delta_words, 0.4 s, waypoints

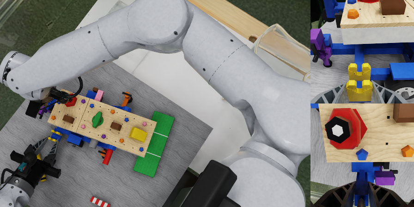R -293 981 251, -12 99 5, -36 0 -93, 12. L -294 1055 139, 30 50 81, 94 0 -35, 26. Camera 1240, 0 97 23, 100 0 0

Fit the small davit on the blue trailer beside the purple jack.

R left 2 near 9 tipnear 1 close 12 L right 0 close 26
